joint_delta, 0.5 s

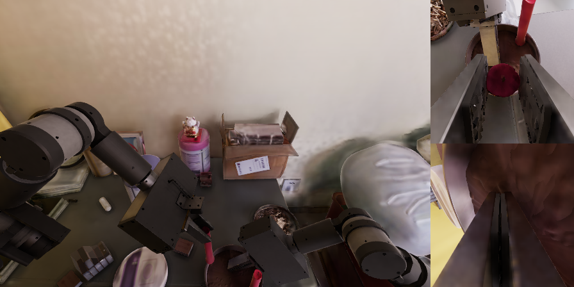R joints 129 -79 40 111 60 -76 -93, 368 -50 56, 3 76 -65, -28 -62 -73, 0. L joints 7 91 -37 -94 -90 91 6, 362 20 214, -10 -59 -80, -99 17 0, 17. Torso joints 171. Base. Camera 145 0 583, 83 0 -56, 0 -100 0

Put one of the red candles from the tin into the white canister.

R508496496497500487516500 L476499484523479515509493 B500500500
